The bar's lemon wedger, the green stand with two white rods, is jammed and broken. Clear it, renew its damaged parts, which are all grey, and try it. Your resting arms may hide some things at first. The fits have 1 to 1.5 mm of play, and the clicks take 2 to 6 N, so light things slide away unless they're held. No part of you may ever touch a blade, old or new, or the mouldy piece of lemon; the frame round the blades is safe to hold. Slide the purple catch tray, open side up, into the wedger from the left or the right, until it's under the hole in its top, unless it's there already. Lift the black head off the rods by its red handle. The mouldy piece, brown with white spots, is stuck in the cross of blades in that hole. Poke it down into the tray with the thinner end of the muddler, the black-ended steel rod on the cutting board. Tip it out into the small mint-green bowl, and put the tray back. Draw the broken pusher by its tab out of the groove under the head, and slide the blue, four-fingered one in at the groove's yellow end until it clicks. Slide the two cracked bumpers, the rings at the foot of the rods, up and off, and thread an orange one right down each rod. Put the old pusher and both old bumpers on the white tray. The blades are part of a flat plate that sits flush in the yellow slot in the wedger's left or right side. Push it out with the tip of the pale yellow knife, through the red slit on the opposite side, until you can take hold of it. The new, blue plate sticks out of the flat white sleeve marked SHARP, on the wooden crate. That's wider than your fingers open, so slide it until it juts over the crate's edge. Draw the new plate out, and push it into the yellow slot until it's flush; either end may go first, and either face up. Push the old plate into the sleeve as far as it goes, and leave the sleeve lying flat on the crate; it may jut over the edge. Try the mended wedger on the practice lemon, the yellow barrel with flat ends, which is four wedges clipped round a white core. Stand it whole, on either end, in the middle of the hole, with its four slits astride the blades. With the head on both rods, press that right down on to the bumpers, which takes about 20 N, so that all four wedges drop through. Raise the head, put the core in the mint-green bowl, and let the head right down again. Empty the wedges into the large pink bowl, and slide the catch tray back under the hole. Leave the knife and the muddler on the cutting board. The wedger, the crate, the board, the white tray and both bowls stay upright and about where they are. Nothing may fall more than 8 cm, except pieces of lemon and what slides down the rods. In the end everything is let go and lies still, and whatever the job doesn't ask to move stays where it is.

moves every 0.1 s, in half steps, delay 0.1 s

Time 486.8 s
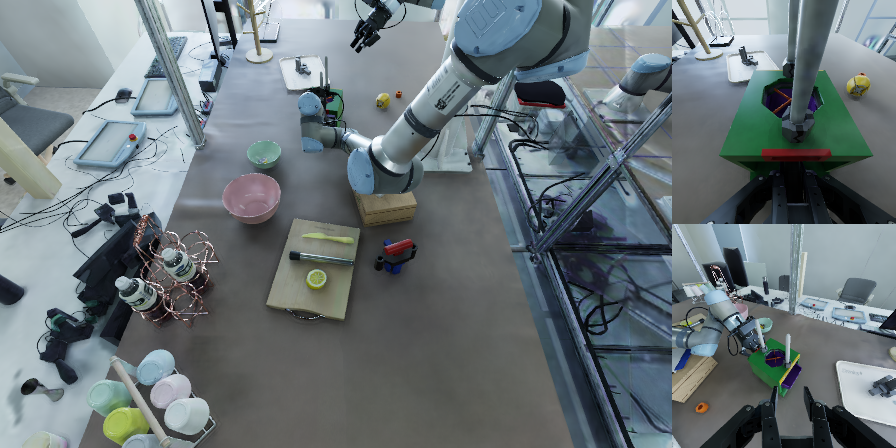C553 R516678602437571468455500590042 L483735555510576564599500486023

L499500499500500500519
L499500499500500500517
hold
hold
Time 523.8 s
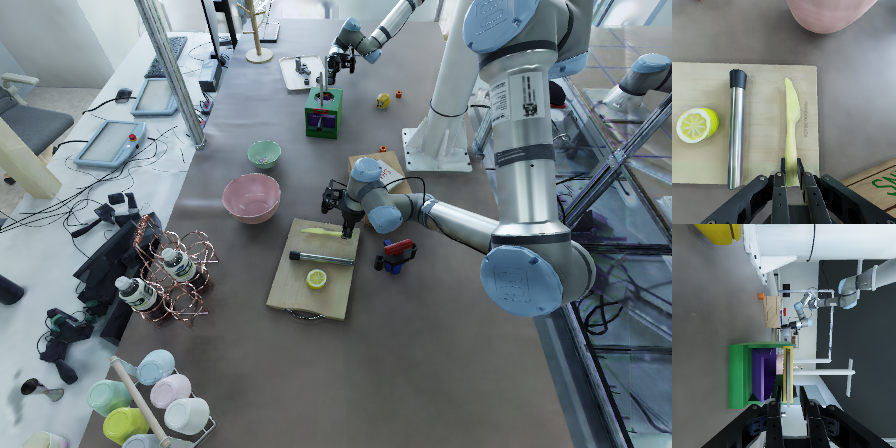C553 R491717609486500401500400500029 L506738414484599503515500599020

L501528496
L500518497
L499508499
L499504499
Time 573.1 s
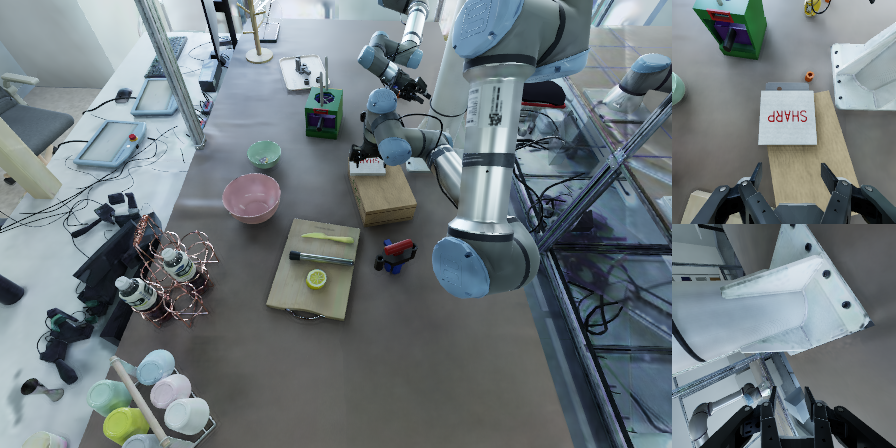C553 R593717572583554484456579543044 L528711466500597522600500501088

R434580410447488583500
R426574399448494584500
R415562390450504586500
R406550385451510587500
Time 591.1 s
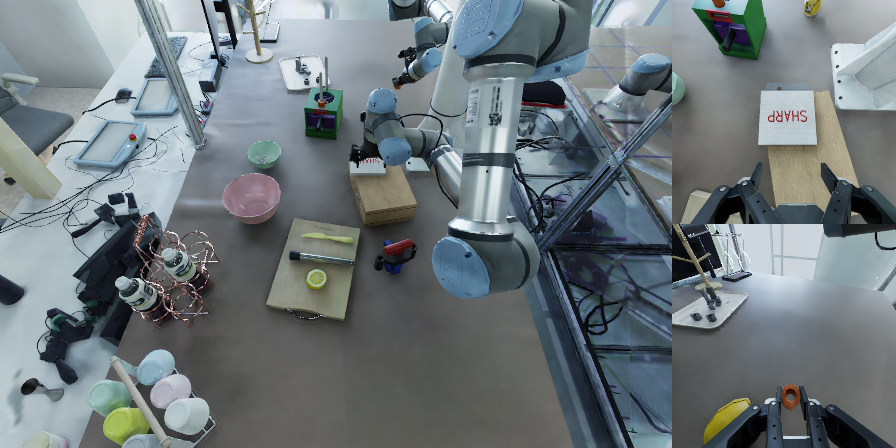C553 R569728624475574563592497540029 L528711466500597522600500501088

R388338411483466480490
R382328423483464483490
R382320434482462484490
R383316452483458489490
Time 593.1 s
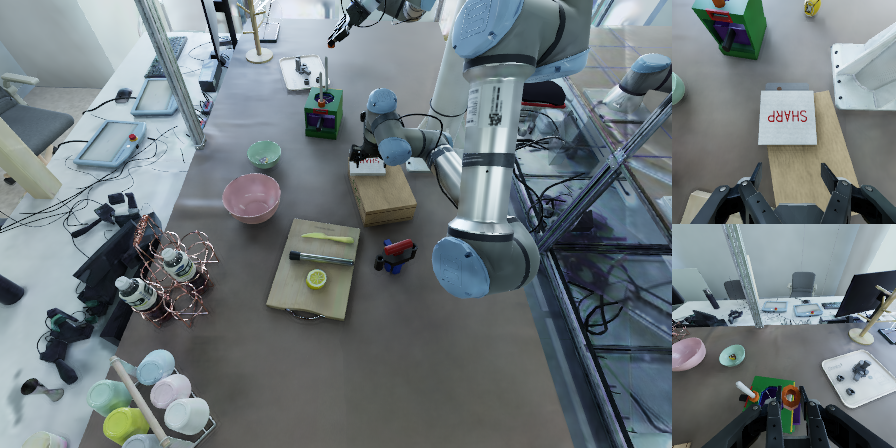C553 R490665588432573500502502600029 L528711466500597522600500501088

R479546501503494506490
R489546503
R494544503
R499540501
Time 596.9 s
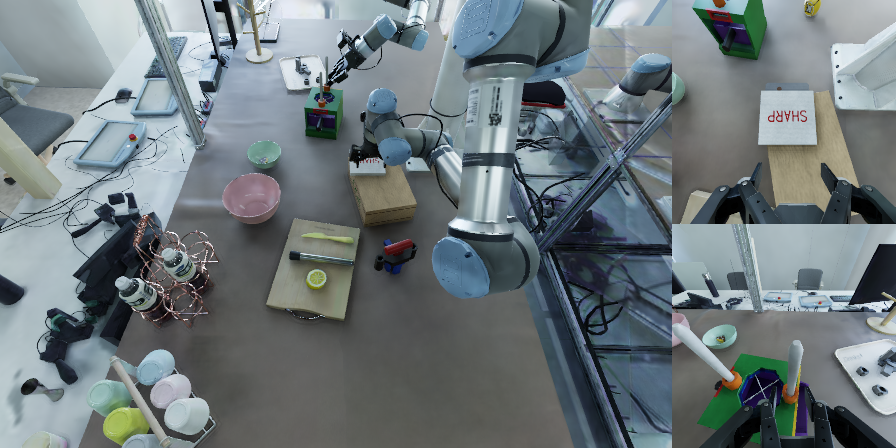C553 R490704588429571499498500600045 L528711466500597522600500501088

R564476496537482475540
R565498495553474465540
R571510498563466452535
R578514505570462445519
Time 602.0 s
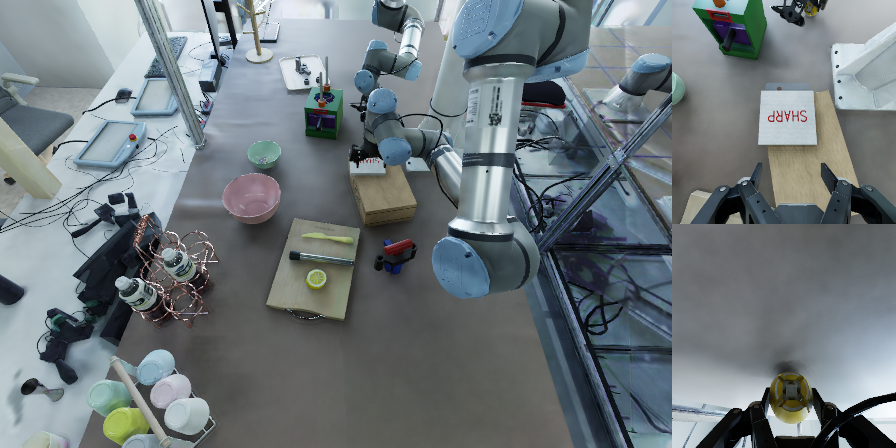C553 R554742608536570561414500552063 L528711466500597522600500501088

R501500501500500500460
R500488500 L500502492499504501468
R500474500 L502502482499508501468
R497446497500500503490 L503506452497520506468
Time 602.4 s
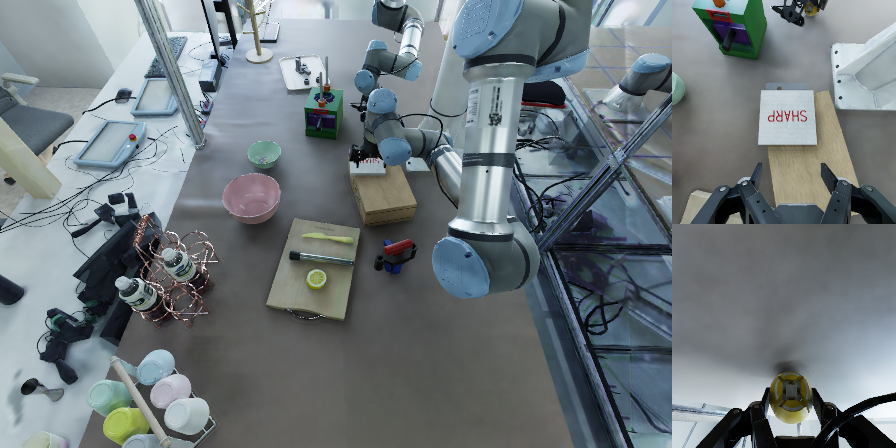C553 R554742608536570561414500552063 L528711466500598522600500501088

R492422494499500507490 L505508425494532508490
R472410483498502521490 L509508384491548511479
R454406473497504534490 L514508352489562514494
R430396457495510555490 L521502322486574514500
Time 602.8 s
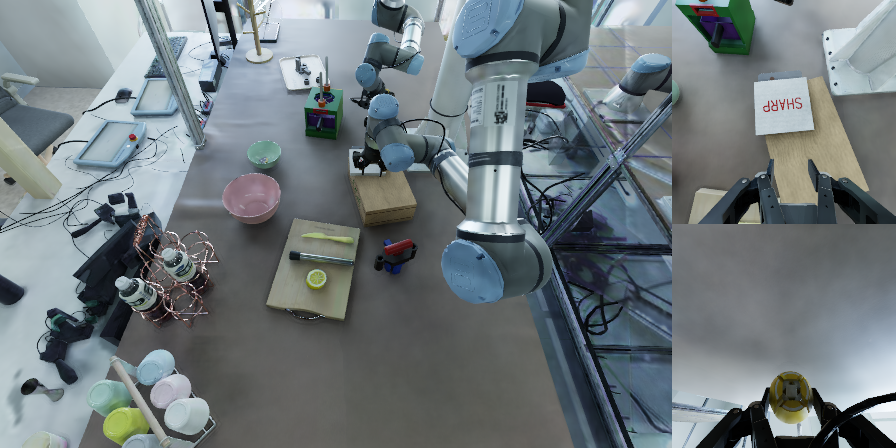C553 R553734607534572561414497552063 L529712458499598520599503489055

R409386444492514572490 L529498301483584514500
R392370435485522585490 L537488290482590513500
R380358430478528595490 L544480285482594513500
R371356425468536602490 L553470288482596510500
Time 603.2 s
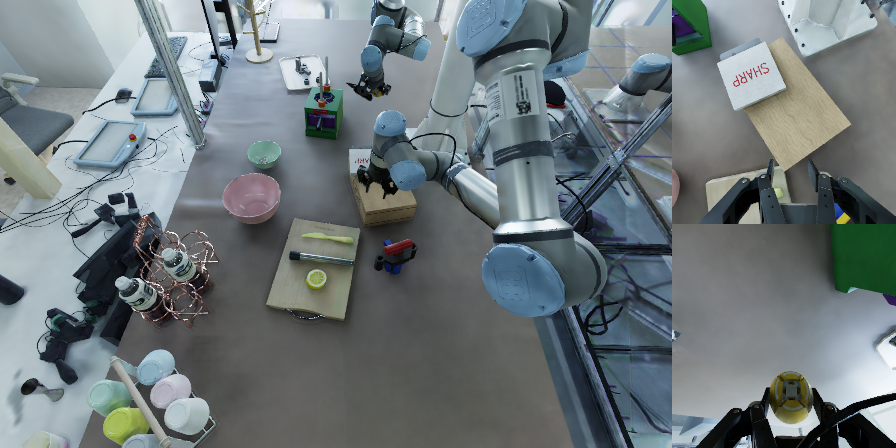C553 R543721601517580558421477556063 L532712435499599513590507457055

R362358422461542606490 L557462293483596508500
R358380418454548607490 L558456314483590506500
R352400415448552607490 L558454331484584504500
R354430414443552604490 L554456360487572501500
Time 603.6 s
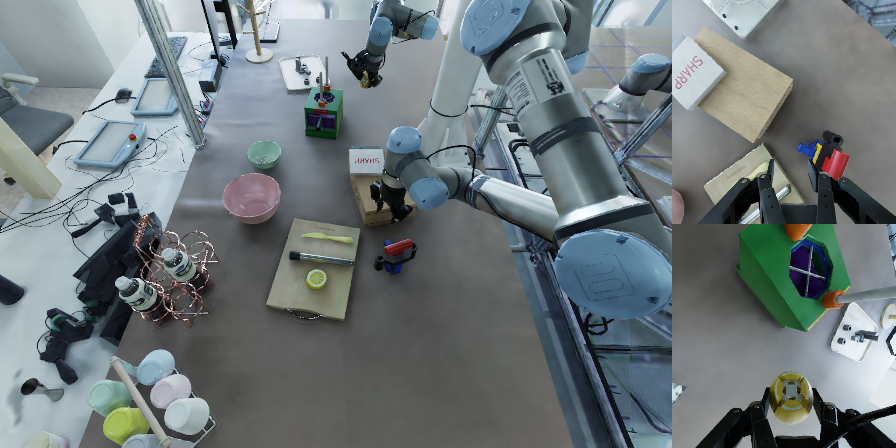C553 R527706592488588545446456572063 L538709410499600506566505425055

R356454414441552600490 L546458384489562500500
R366470418436552594490 L538466415492546500500
R373478423430552588490 L527474439494534500500
R390478434429550579490 L519482462497522500500
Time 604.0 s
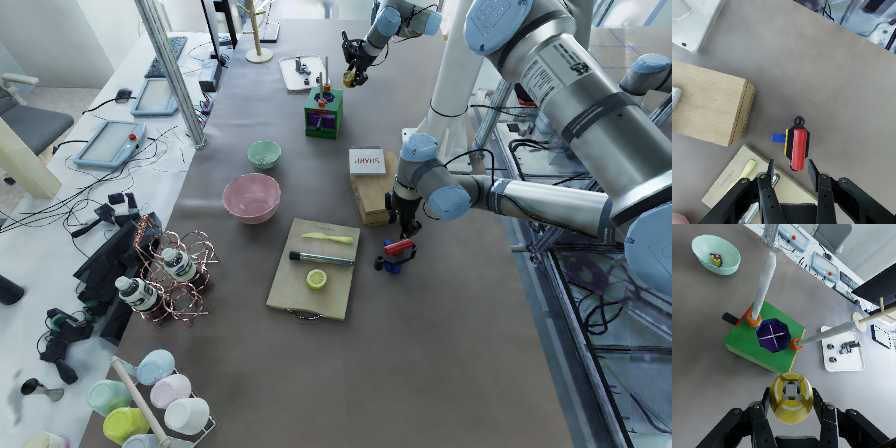C553 R510699582459586530482460590063 L544704395500600501544501410055

R404476443430546569490 L510488479499512501500
R414486458439538555490 L506494489500506500500
R418496471450530543490 L503496494
R420516487464520529490
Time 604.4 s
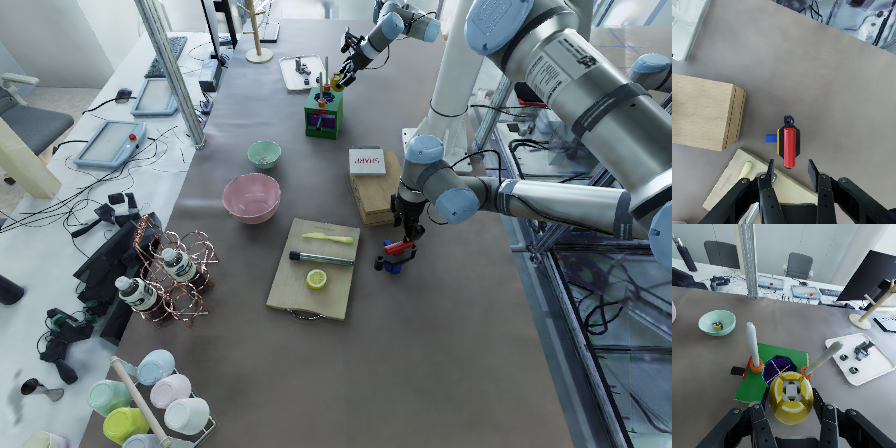C553 R498697575439577516508486599063 L546702392500600500538500407055

R417532498477514520490
R426534505486508511490
R438534508493504507490
R459522507
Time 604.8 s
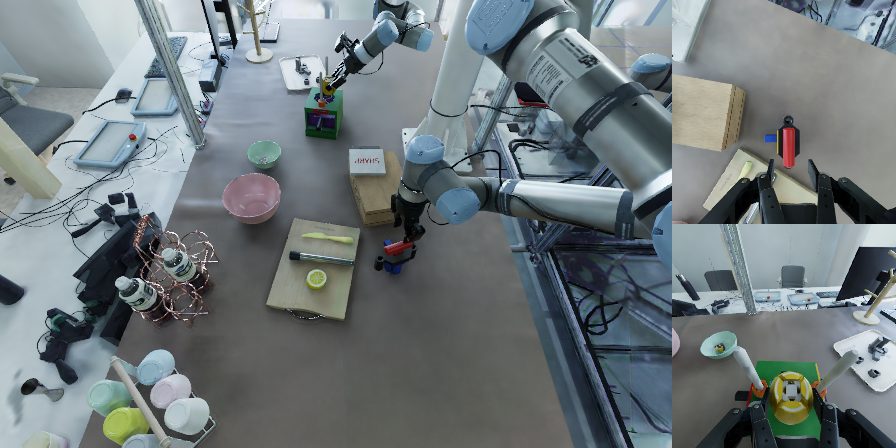C553 R489700573432573512516498599063 L546702391500600500537500407055

R474514505
R484506504
R491502503
R494500503
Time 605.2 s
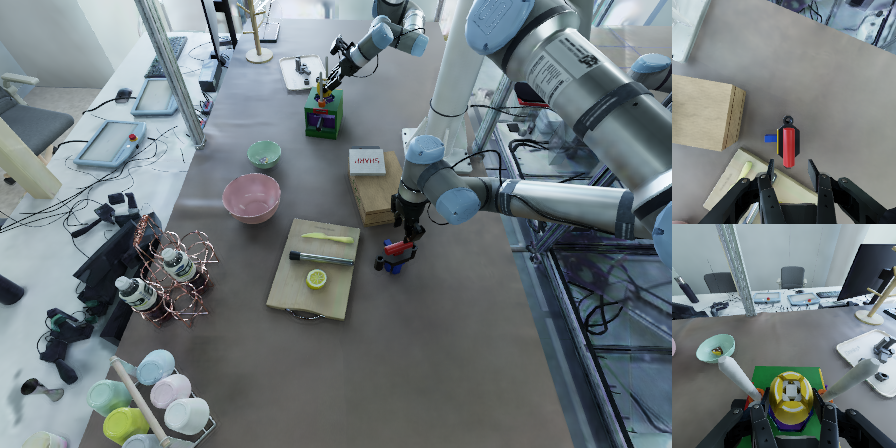C553 R485703574432572512516500599063 L546702391500600500537500407055

R496498501
hold
hold
hold
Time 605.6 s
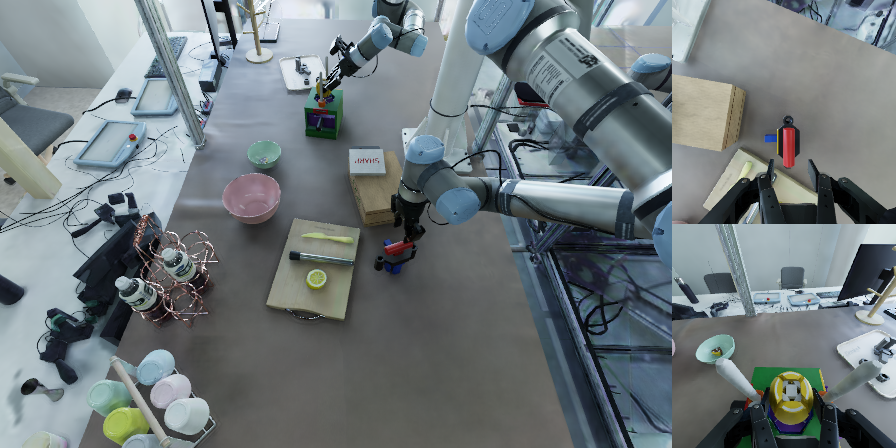C553 R485703574431572511516500599063 L546702391500600500537500407055

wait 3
R500506500
R501510499
R501522499
R501530499
R501534499
R501534499
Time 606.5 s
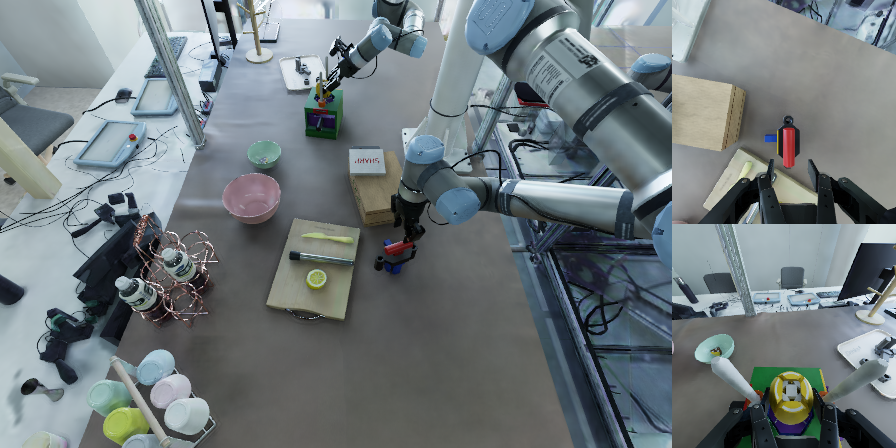C553 R484704574431572512516500599063 L546702391500600500537500407055

R503530500
R503526500
R503524500
R503522500
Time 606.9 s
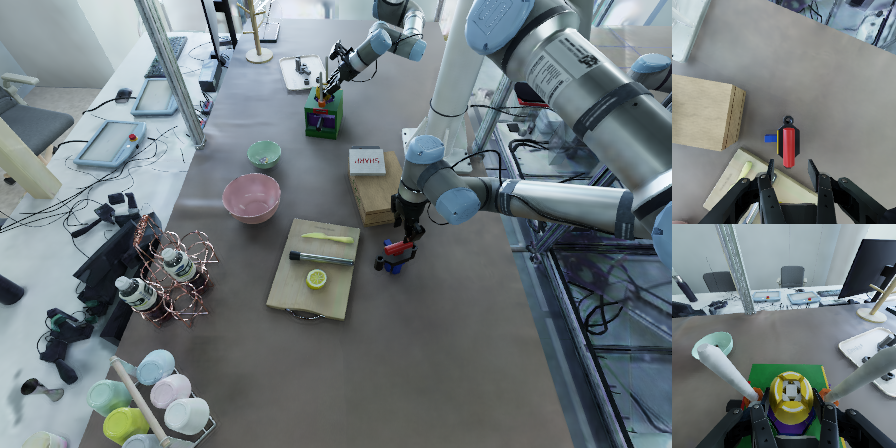C553 R484708574431572512516500599063 L546702391500600500537500407055

R501518499
R501516499
R501512499
R503510500
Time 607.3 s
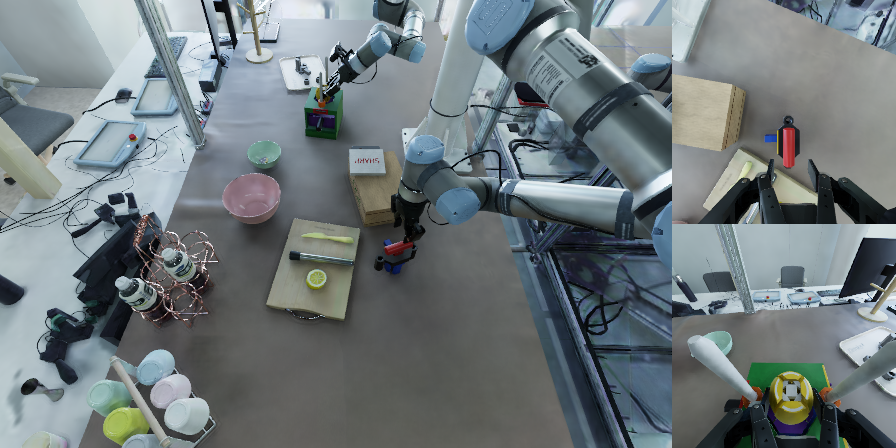C553 R484709574431571511516500599063 L546702391500600500537500407055

R506510500
R506508500
R506508500
R506508500
R506508500
R506508500
R506508500
R506508500
R504508499
R503508500
R503508500
R506508500500502497514
R506508500500502497508
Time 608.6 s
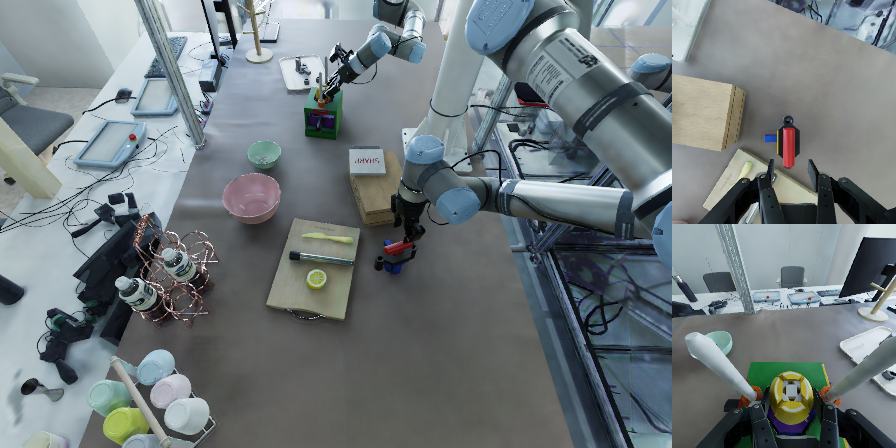C553 R484710574431571511516500599063 L546702391500600500537500407055

R506506500500502497508
R504506501500500497508
R503506500501500499508
hold
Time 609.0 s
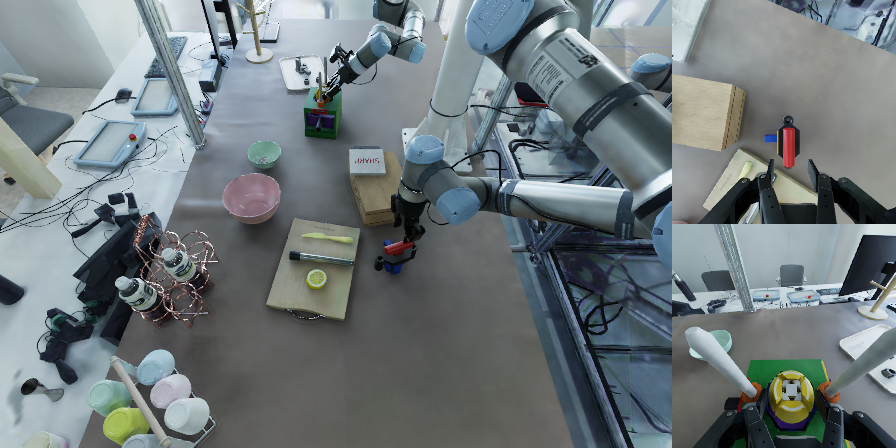C553 R484710574432572512517500599072 L546702391500600500537500407055

hold
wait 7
R507492499 L500512500
R513486499 L500522500
R523476497 L501546501
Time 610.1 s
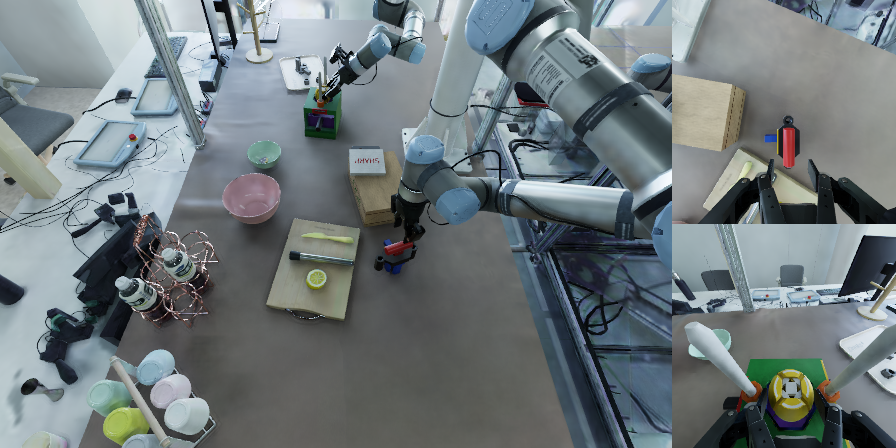C553 R485711574432572512517499599071 L546702391500600500537500407055

R530468496 L503568503
R537460495 L503574503
R542456495 L503576503
R554444492 L503568503
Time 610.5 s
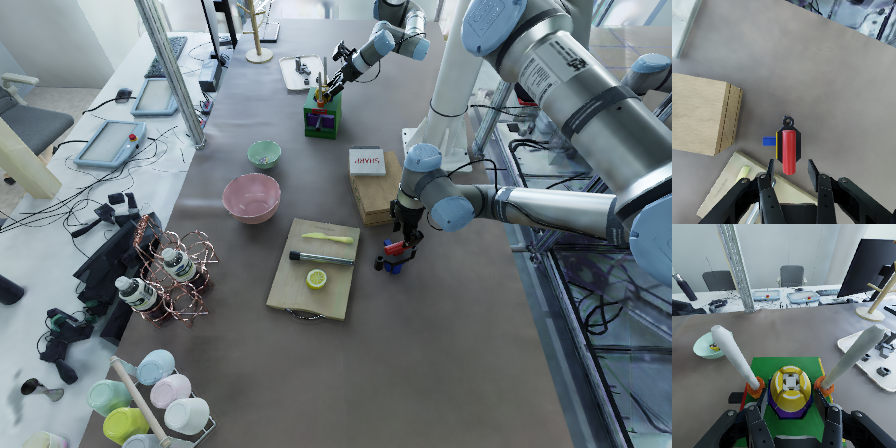C553 R488707573432572512517499599071 L546709391500600500537500407055

R562434489 L503562503
R567428488 L501556501
R568426489 L501554501
R557436492 L500546503
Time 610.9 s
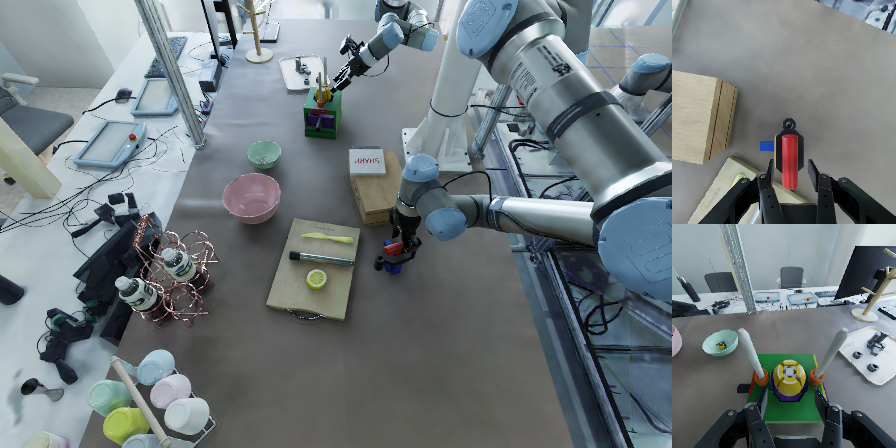C553 R495700572432572512517499599071 L546717391500600500537500407055

R545448495 L500540503
R530466496 L500528503500500500460
R517478497 L500518503500500500460
R510488499 L500510503500500500460
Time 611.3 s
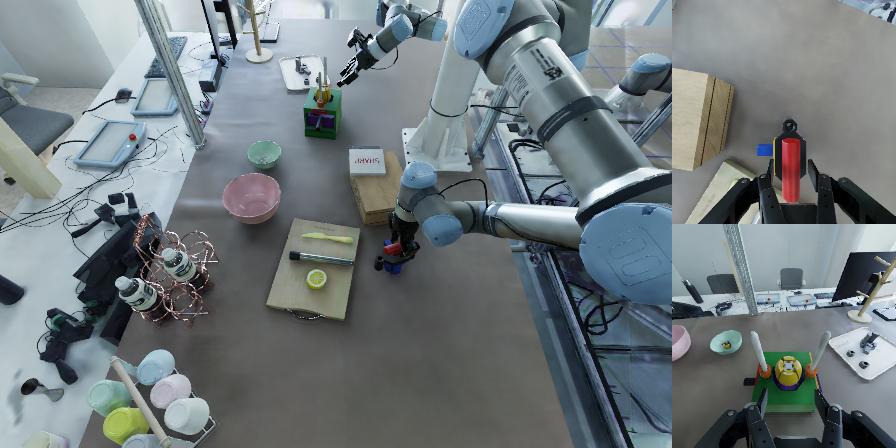C553 R501694571432572512517499599071 L546722391500600500537500407055

R504494499 L500504503
R501496499 L500502500500500500460
L500502500500500500472
L500502500500500500473
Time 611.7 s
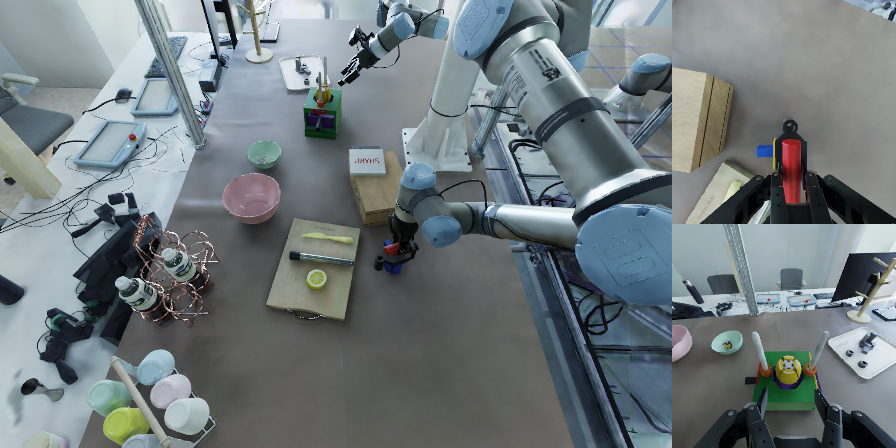C553 R502693571432572512517499599071 L546722392500600500537500407027

L500500500500500500473
L500500500500500500473
hold
R507492499 L500488500
R516484499 L500476500
R527472496 L499440501
R537462495 L497406503
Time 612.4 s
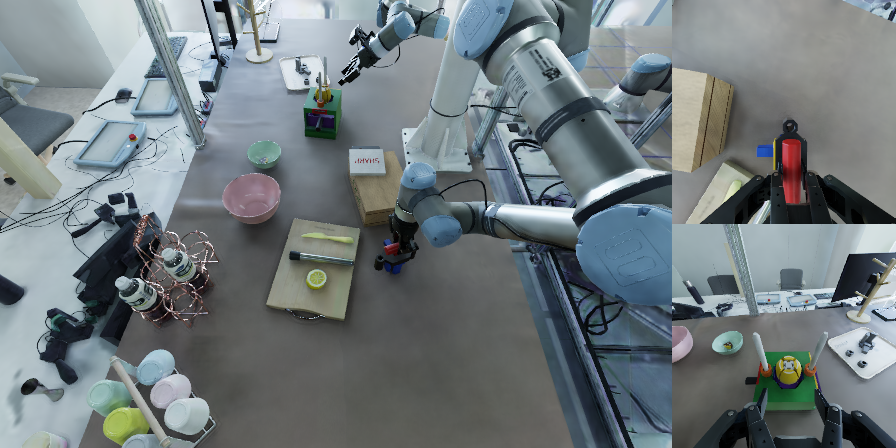C553 R502692571432572512517500599071 L546722392500600500537500407027

R551446492 L489388520500492500490
R564434491 L478378535500486500490
R565430495503498497500 L458386569500474500490
R565430501506496497500 L441396597500462500490
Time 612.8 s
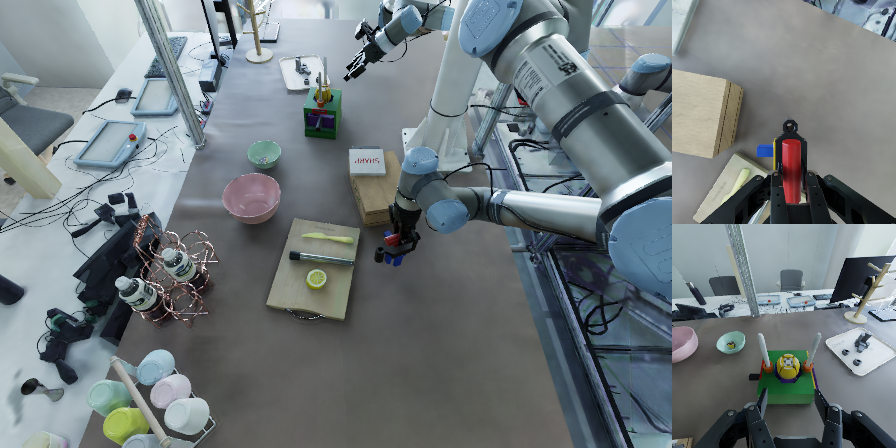C553 R508686570432572512517499599071 L545710394500600500540500408027

R542446523517492492500 L422402629500450500490
R519462543526488486500 L408406652500442500490
R489482578541480476500 L401406667500436500490
R465498607554472467500 L395406676500432500490
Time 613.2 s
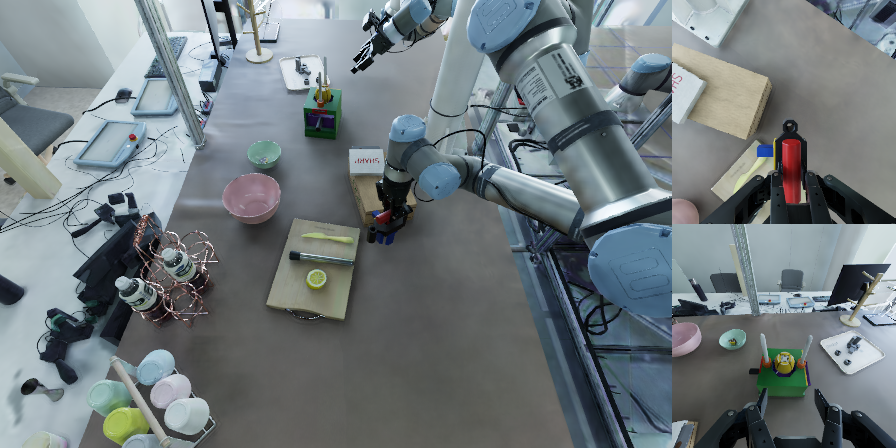C553 R513679572433573514514493599071 L536699408500600500556500417027

R446506640563462455500 L392406679500432500490
R438510662568456444500 L392406681500430500490
R439506680567448434500 L392404681500430500490
R442500689564442426500 L392404681500430500490
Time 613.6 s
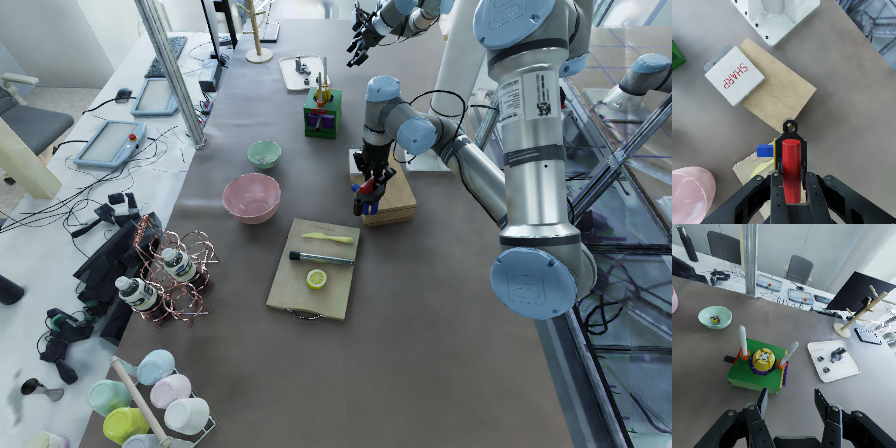C553 R508679587443579525497468595071 L523689429500600500577500436027

R452490693554436418500 L394406680500432500490
R460480693545432414500 L395406682500434500490
R471466688529424413500 L399408683500442500490
R483456682516418411500 L404408687500448500490
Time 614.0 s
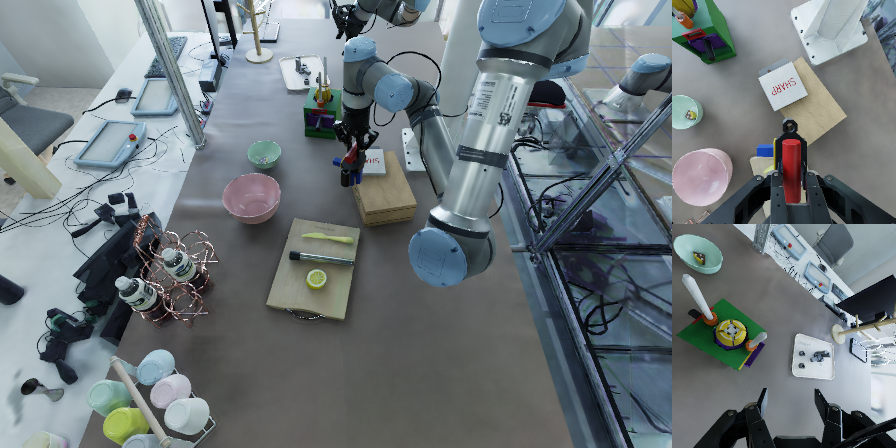C553 R501678610463587534461453579071 L510678451500600500592500460027

R491440668498410415500 L409408690500456500490
R499428656485404419500 L413410694500464500490
R503420632471404433500 L419410697500472500490
R506414612462404445500 L423410699500480500490
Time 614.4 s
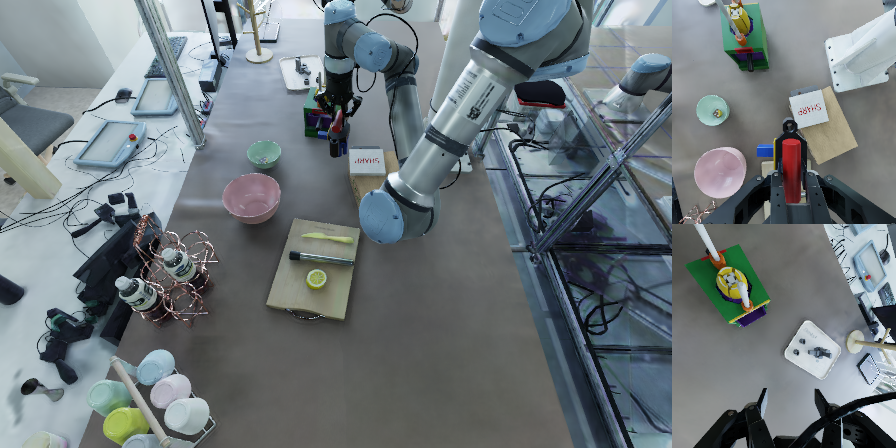C553 R500673630485595528424471558071 L499668474500600500598500478027

R505416588458414460500 L428412700500486500490
R505420568458424471500 L432412702500492500490
R504436547465444484500 L436414703
R503452531473458490500 L439416706
